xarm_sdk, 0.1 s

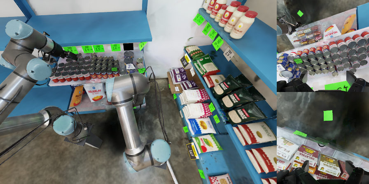R 420 112 345, 20 16 -97, -66 76 -1, 84. L 369 371 938, 49 1 -87, -1 100 1, 88. Camera -109 -200 1453, 53 13 -84, 24 -97 0
right.set_servo_cartesian([420.1, 112.5, 344.6, -179.4, 14.6, -138.9])
right.set_gripper_position(812)
left.set_servo_cartesian([368.7, 370.8, 937.9, 179.4, 29.2, -179.5])
left.set_gripper_position(850)

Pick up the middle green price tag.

right.set_servo_cartesian([394.9, 99.8, 226.9, -179.5, 9.0, -137.9])
right.set_gripper_position(811)
